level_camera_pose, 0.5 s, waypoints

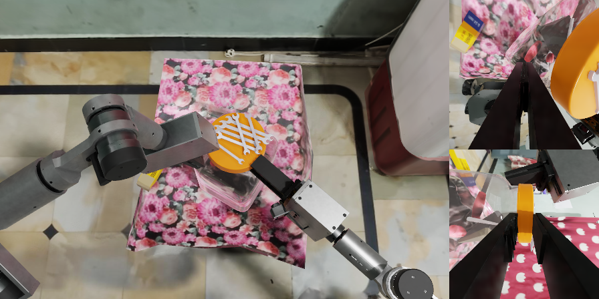R 47 685 190, -73 1 69, 0 -100 1, 19. L -72 713 214, 29 95 8, 93 -30 22, 0. Camera 917, -3 95 31, 100 3 0
R512671297427501569500400501019 L482678303529595508593470522000

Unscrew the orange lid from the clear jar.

R517671307402500518500400500000 L482678303529595507593470522000
